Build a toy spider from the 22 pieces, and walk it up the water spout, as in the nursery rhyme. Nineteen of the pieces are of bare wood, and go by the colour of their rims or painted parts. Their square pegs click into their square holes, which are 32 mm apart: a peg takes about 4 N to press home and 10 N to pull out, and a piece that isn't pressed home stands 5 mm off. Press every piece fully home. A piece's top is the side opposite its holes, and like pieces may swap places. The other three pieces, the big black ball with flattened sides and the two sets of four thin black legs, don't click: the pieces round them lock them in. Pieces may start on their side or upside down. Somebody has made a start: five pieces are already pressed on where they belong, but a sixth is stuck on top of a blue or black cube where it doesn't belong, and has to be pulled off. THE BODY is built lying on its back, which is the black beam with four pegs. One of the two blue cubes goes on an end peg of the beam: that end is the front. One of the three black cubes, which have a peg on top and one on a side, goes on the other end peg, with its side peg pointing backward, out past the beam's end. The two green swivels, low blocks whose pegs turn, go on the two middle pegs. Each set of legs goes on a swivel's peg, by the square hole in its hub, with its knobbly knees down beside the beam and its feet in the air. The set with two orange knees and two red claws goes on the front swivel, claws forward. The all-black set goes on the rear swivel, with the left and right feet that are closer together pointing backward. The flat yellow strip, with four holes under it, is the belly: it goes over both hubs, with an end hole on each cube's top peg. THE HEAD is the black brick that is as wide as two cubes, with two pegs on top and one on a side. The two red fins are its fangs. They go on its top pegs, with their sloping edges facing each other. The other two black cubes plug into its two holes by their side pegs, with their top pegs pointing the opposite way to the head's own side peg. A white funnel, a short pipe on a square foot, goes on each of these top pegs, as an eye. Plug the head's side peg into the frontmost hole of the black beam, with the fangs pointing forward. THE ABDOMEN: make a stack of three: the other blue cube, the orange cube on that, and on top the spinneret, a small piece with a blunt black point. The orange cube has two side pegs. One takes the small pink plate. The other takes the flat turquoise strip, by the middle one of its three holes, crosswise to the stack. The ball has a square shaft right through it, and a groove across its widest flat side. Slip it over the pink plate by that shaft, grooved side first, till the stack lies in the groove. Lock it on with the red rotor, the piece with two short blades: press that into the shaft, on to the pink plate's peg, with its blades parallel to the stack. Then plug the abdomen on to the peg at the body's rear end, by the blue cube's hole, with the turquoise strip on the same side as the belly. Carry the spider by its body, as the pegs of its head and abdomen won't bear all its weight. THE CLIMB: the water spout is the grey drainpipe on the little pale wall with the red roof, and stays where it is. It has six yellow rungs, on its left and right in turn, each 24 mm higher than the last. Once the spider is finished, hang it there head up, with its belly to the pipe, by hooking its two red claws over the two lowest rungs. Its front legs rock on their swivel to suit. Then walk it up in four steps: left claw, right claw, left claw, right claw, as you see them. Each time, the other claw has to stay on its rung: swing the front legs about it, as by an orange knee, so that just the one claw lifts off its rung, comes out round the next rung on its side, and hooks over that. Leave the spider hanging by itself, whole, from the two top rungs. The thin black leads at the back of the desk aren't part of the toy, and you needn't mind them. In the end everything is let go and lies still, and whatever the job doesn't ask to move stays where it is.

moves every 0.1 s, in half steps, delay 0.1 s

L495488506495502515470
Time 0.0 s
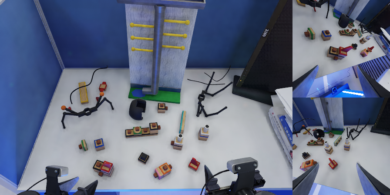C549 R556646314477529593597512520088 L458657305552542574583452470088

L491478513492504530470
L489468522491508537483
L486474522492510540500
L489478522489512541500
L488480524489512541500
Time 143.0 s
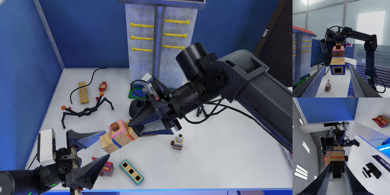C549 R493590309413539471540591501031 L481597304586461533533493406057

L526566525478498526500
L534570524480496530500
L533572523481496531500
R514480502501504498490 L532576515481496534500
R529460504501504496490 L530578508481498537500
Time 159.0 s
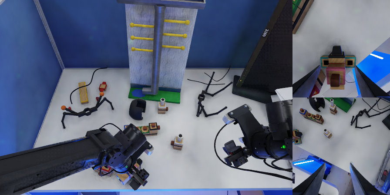C549 R562629321476584549589498547057 L490664316519597518569500428082

R472516529498470499500 L488442495
R473516525500472500500 L480444496493494505500
R469522526500470500500 L473436498492490506500
R471524525498472499500 L474436499493488505500
R467528529500466500500 L456452499488480508500
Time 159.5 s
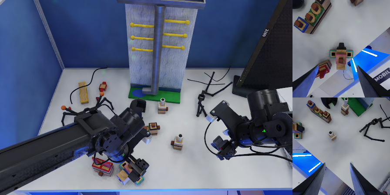C549 R556635328468586540575497566057 L487649317517597517572500430087

R461536533499460502500 L439462503484470510500
R456546533499456502500 L429476502481466513500
R454548532500456503500 L429488500481464513500
R455550527502456504500 L435514499481464513500
R455552525500456506500 L439534500482466511500
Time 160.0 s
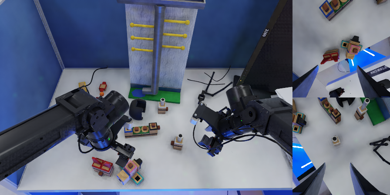C549 R547648336458587525550499587057 L473643320506600508588498453087

R468530512500470506500 L460528497488478508500
R472526508502476507500 L481532494493488505500
R472526508502476507500 L490540494496494502500
R472532508500476506500 L488544495496494502500
R478524504500480506500 L491534498
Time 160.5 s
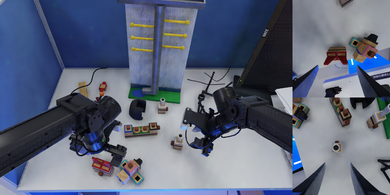C549 R542656339452586517533500594057 L468652319502600502593499463087

R479518503500486506500 L496526499
R482514500499490504500 L497522497
R483512498499492504500 L497520495
R486510498499494504500 L495516496
R486510498499494504500 L497514497
